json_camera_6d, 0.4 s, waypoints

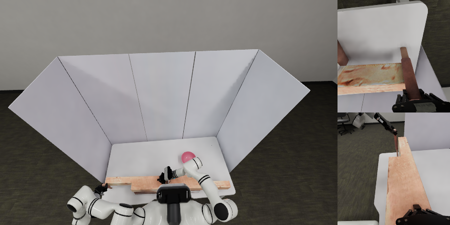R -85 569 1183, -72 47 50, -3 -75 66, 0. L -522 586 1131, -3 -10 99, -100 1 -3, 30. Camera 1421, 1 -66 -75
{"right": {"position": [-0.085, 0.569, 1.183], "rotation": [-0.692, -0.462, -0.555, -0.030, -0.749, 0.661], "gripper": 0.000}, "left": {"position": [-0.522, 0.586, 1.131], "rotation": [0.002, 0.995, 0.103, -0.999, 0.005, -0.032], "gripper": 0.030}}

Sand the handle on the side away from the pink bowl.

{"right": {"position": [-0.082, 0.571, 1.185], "rotation": [-0.701, -0.458, -0.547, -0.028, -0.748, 0.663], "gripper": 0.000}, "left": {"position": [-0.498, 0.581, 1.134], "rotation": [0.014, 0.993, 0.121, -1.000, 0.016, -0.020], "gripper": 0.000}}
